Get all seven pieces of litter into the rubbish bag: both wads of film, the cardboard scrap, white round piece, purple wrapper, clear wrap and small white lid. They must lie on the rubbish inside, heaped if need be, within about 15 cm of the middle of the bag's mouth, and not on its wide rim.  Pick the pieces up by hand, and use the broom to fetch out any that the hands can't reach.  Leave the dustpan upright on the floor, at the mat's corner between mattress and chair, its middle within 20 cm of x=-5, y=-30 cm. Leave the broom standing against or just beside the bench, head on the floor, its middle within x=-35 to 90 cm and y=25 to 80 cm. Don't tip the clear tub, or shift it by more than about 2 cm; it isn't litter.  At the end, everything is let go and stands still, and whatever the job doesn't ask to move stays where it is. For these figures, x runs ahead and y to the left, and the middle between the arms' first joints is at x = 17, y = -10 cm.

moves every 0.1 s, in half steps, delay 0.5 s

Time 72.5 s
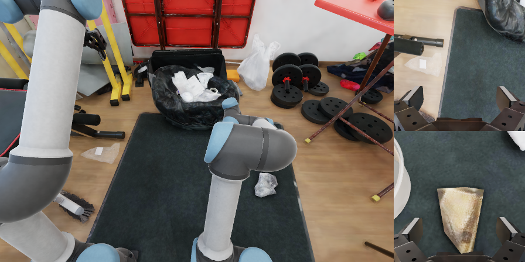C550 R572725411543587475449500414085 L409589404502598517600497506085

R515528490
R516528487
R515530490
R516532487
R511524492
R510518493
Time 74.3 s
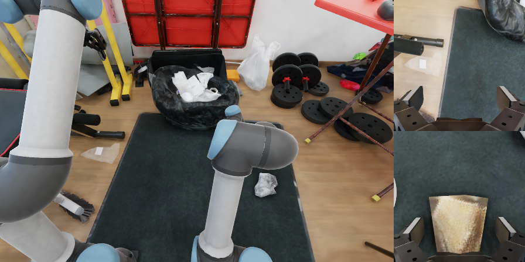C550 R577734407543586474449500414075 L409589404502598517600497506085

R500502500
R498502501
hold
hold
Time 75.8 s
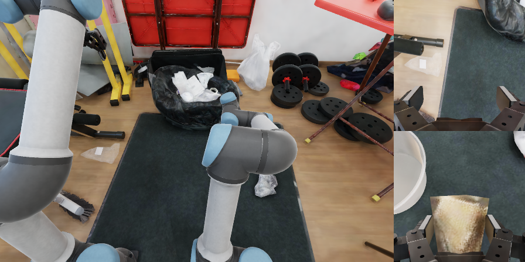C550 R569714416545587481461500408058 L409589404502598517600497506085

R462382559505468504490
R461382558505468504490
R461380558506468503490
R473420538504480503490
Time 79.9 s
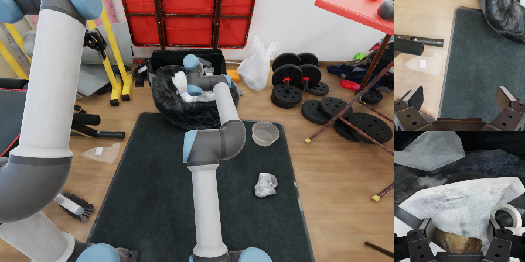C550 R511685508527579555583509446058 L409589404502598517600497506085

R500506500
R500506500
R500504500
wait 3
R500514500
R500526500
R500534500
R500534500
R500528500
R500516500
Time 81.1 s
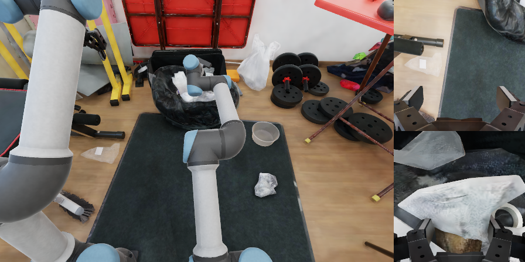C550 R511686508527579555583509446058 L409589404502598517600497506085

R500506500
R499502498500500500527
R499502498500500500527
R500500500500500500527
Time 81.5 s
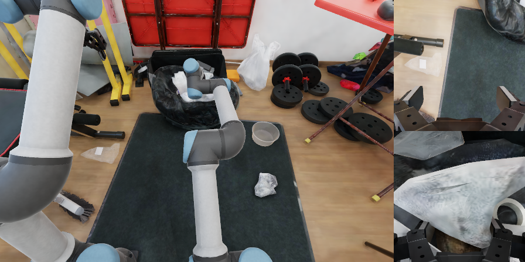C550 R511691508527579555583509446058 L409589404502598517600497506085

R498494501500500500516
R498494501
R500496500
hold
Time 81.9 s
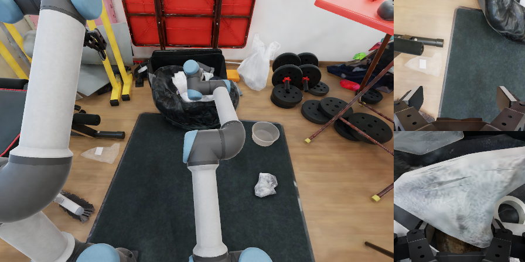C550 R511693508527580555583509446063 L409589404502598517600497506085

hold
R500494500
R500494500
R500496500
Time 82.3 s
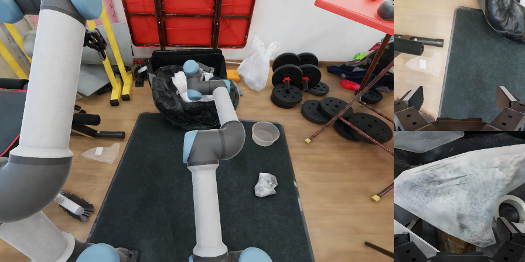C550 R511693508527580554584509446085 L409589404502598517600497506085

R500496500
R498468492
R495440482
R505416459
R518414440
R531412424
R538412420
R528440446
R514468476
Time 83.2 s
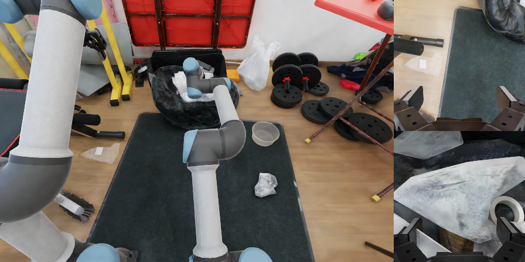C550 R511688506527580554584509446085 L409589404502598517600497506085

R503492501
R503494501
R503494501
R504494500
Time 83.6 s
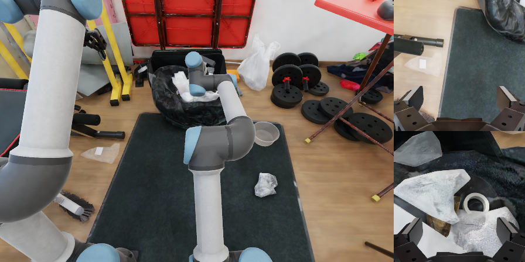C550 R515674493527580554584509446085 L409589404502598517600497506085

R503494501
R503496501
R503496501
hold
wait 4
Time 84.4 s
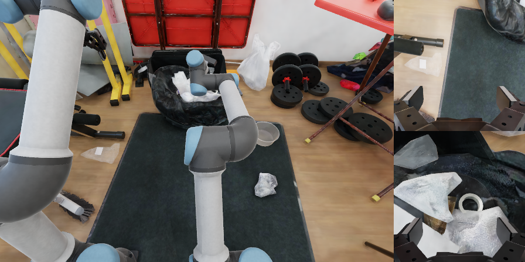C550 R516672492527580554584509446085 L409589404502598517600497506085

hold
R507498496
R528502489498502501500
R559506475494504501500
R591512458489506501500
R617518439487506500500
R636524419485508501500
R650528398481510503500
R657534374480512504500
R657540353479512507500
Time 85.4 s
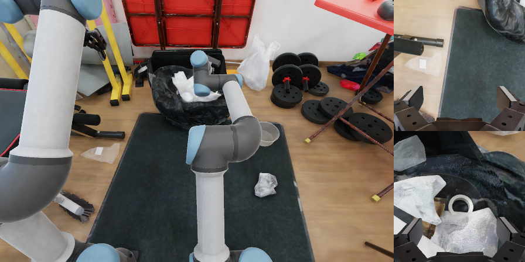C550 R523673489527581552583508444085 L409589404502598517600497506085

R652546331478514510500
R640550313477514512500
R623556294477516512500
R601562284480514513500
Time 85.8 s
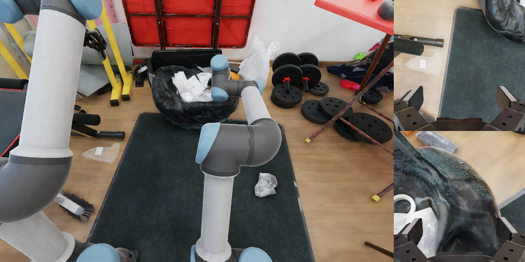C550 R548678473529586541579503439085 L409589404502598517600497506085

R577566278481516515500
R555568279483516518500
R531570285483516518500
R511570294485514519500
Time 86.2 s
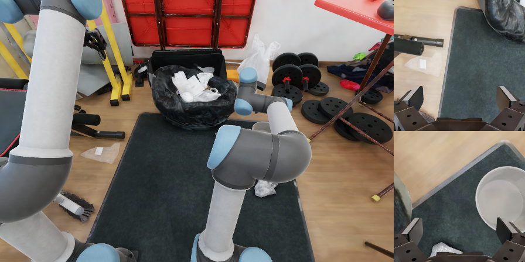C550 R576687442526593526574498432085 L409589404502598517600497506085

R492568309489514517500
R479566327491514516500
R469560351492512515500
R464554376493510513500
